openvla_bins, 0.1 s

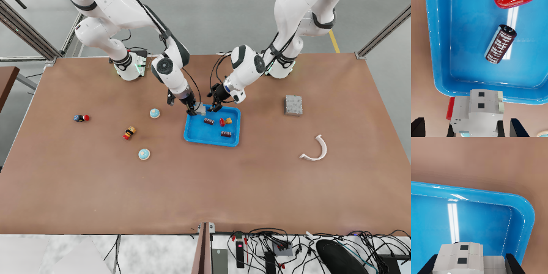R -62 -165 936, 27 31 91, -1 -94 33, 68. L 16 -187 895, -56 28 78, 2 95 -33, 88. Camera 948, -1 -33 -94

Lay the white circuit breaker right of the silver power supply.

128 128 128 128 128 128 81 123 131 131 128 129 129 255
